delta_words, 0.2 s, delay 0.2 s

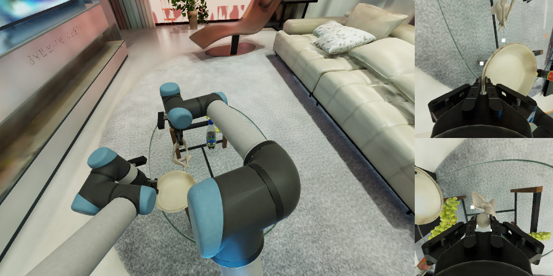R -152 631 563, 1 100 -1, -16 1 99, 30. L -255 694 320, 33 94 3, 94 -33 6, 8. Camera 850, -2 74 67, 100 3 0

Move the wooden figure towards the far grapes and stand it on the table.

R up 6 tipaway 0 close 30 L right 0 close 8
